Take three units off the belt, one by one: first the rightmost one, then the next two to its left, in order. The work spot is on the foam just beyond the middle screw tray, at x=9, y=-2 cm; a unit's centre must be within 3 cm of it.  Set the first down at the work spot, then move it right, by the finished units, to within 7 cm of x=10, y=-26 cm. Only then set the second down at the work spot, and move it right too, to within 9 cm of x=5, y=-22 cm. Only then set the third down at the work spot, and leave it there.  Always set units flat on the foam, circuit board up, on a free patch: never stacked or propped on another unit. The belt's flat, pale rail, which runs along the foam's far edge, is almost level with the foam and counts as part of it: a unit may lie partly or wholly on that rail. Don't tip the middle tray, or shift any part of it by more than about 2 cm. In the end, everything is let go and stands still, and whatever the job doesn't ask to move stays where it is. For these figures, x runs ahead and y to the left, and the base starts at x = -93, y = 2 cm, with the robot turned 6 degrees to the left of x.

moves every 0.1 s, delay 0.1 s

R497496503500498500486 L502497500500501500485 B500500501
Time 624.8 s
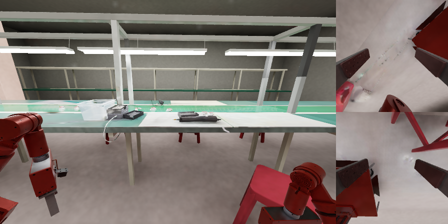C515 R601649317500600498600500503090e630620284 L397608328504600496571494430090e362582306 E500515

R494493506500497500486 L502495500499501500485
R493492508500497500494 L503494501500501500494e490484498
R493492508500497500500e503488512 L503494501e486480497
R493492508500497500500e504487512 L502494500500500501500
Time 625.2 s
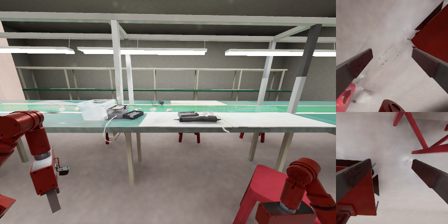C515 R598645320499600498600501508082e629617288 L398606328504600496570495429080e360578306 E500515

R494492508500496499500 L503494501499501500500
R493492508500496500500 L503494501e497488500
R495495505 L501496500e494488498
R490485511500494500500 L506488501500503501500
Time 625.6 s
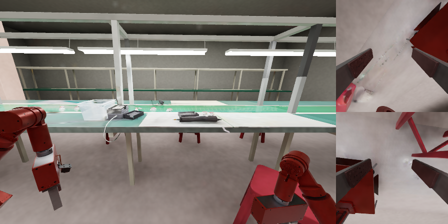C515 R595641323499600499599501514082e627611295 L401603329504600496569494427080e361572308 E500515

R483473518500490499500e490473529 L513480503500505501500
R481467519501489500500e489468530 L516477503501505500500
R485467517501489500500 L516476503501505500500
R487468514500489500500 L515476503500505500500
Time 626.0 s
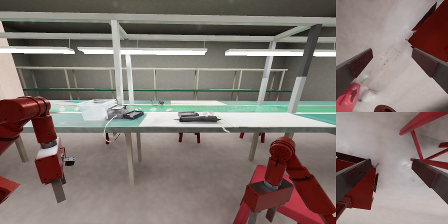C515 R588630330499600499596501528082e622603303 L407594330503600497563496423080e366566311 E500515

R489468512500490500500 L515476503500505500500
R491468510500491500500 L516476503500505500500
R491468508500491500500e483471505 L517477503500506500500e509470504
R494465507499491499500e489466502 L516475503500505500500e504465502
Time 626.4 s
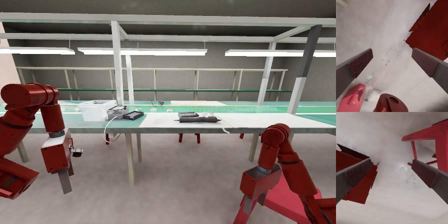C514 R586619338497600501590502544082e616597313 L417586335502600497556496417080e378562319 E500515

R494466505500492499500e491465502 L515475503500505500500e503464501
R497476502498496496500e492470501 L508485502499503500500e494472498
R498475502497496496500e493469501 L509485502499503500500e492470498
R499481501497497497500e495475501 L504488501
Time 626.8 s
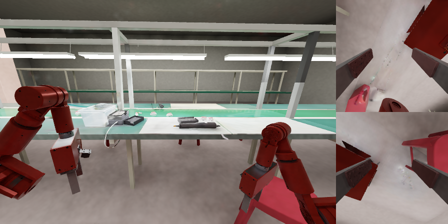C515 R581618338498600501586501552082e610596312 L417588333502600497552496414080e377561318 E500515

R499478502499496498500e495475501 L508485502500502501500e503480501
R499483502499497499500 L505489501
R499481502500497500500 L509485502500503500500
R500485501500497499500 L506490501
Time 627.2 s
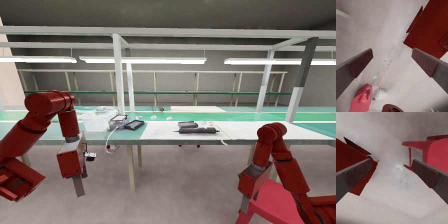C515 R583619338499600500583501556082e611596313 L424592334502600497548497413080e381563318 E500515

R499481501500496500500 L508485502500503500500
R499485501499498500500 L505489502
R500481501500497500500 L509485502500502500500
R500486501 L506490501
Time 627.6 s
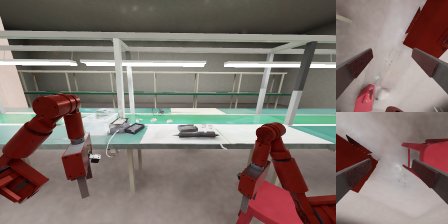C515 R583614341499600500580501560082e610591314 L427588337502600498544497410080e384558322 E500515

R500481501501497500500 L509485501499503500500
R500486501499498499500 L506489501
R500480501500497500500 L508485502500503500500
R500485500499498499500 L505490502
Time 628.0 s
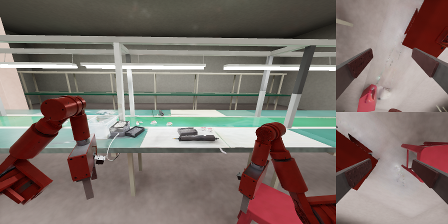C515 R582619340499600500576500564081e610596314 L431595335502600498541497409080e387565319 E500515

R501481501500498500500 L509485502500503500500
R501486500500498500500 L506489501e510492502
R500481501500497500500 L509485502500502500500e513488502
R500485501499498499500 L506490501
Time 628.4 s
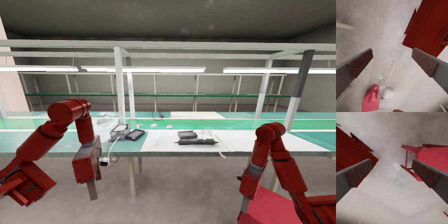C514 R582617342499600500573501568081e610594316 L435595336501600498538498408080e390564320 E500515

R500480500500498500500 L508485502500503501500
R501485500500499500500 L505490501
R501482500500498500500 L509485502499502500500
R501486500499499499500 L506490502
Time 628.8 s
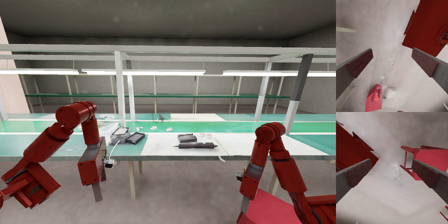C515 R583619335499600500571500570081e611596309 L440599331501600498534498406080e395568314 E500515

R500481501500498500500 L508485502500503500500
R500485501500498500500 L505489501e510493500
R501481500501499500500 L509485501500503500500e514489501
R501485500500499499500 L506490501
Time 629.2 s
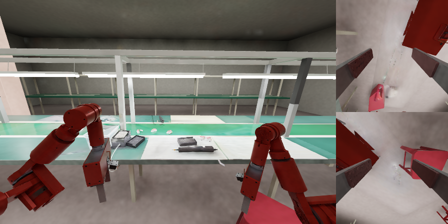C515 R580619339499600501571500571081e607596313 L440601338501600499528499404080e394569321 E500515

R501481501500498500500 L508485502500502500500
R501486500499499500500 L505490501
R501481500500499500500 L509485502499503500500
R500485500500499499500 L506490502
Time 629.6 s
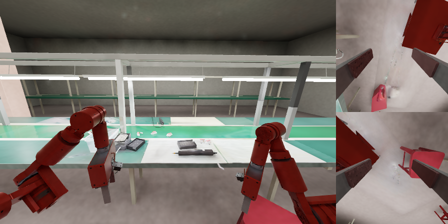C515 R581619339499600501569500572081e608597312 L445603338501600499524499403080e399571322 E500515

R500481500500499500500 L508485502500502501500
R501485500499499500500 L505490501e511492499
R501481500500499500500 L509485501500503500500e513488499
R501485500500500499500 L506490501
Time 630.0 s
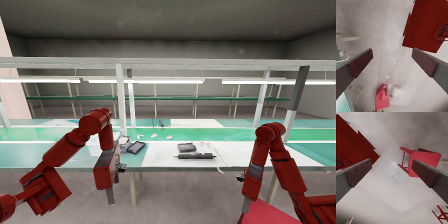C515 R582617341499600501567500574081e610594314 L450603340501600500521500402080e404570323 E500515

R501481501500500500500 L508485502500503500500
R500486501499499500500 L505490501
R500481500500499500500 L508485501499502501500
R501485500500500499500 L506490501
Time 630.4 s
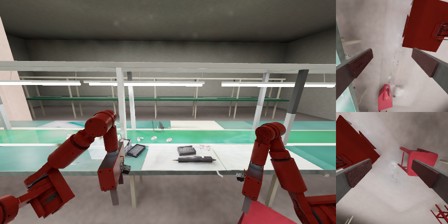C515 R581620340499600501567500575081e609597313 L452607340500600499517499401080e406573322 E500515

R501481500500500500500 L509485502500503500500
R500485500499500500500 L505490502
R501481500500500500500 L508485502500503500500
R501485500500500499500 L506490501e509491498
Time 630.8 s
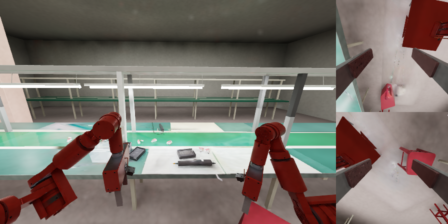C515 R583621343499600501566500575081e611598317 L458610345501600500512500401080e410575326 E500515

R501481501500500500500 L509485501499502500500e512486498
R501486500499500500500 L506490500
R500481500500500500500 L508485502500503500500
R500486500500500499500 L505490502
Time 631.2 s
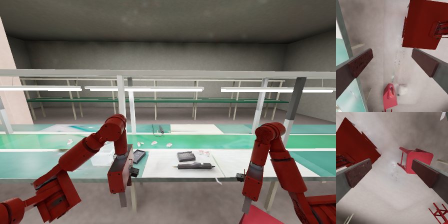C514 R582615338499600501566500576081e609593312 L460607340501600501508500400080e412571319 E500515

R501481501500500500500 L508485501500502501500
R501485500499500500500 L506490501
R501493500 L501496500
L498500500
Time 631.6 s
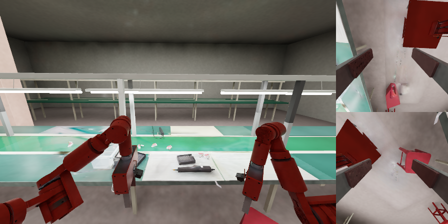C515 R584619337499600501565500576081e611597310 L465612338501600501506501400080e416575317 E500515

hold
hold
L498501500
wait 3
R500500500 E500664
E500664
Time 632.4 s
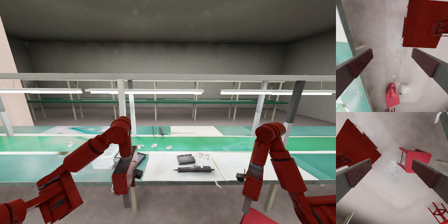C515 R584620337499600500565500576081e611597310 L465612338500600501506501400080e416575317 E500523

E500621
E500550
E500510
hold
